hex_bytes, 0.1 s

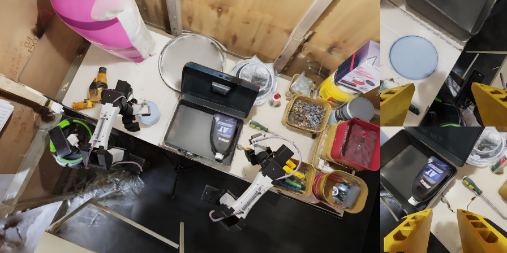R 283 1186 120, -23 81 54, 93 2 37, 37. L -251 1243 266, 32 93 -17, 15 -22 -96, 90. Camera 1419, 0 98 18, 100 0 0

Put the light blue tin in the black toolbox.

8107A880A7FC7F880B9CE7FF7F18027F87F27AC0F5
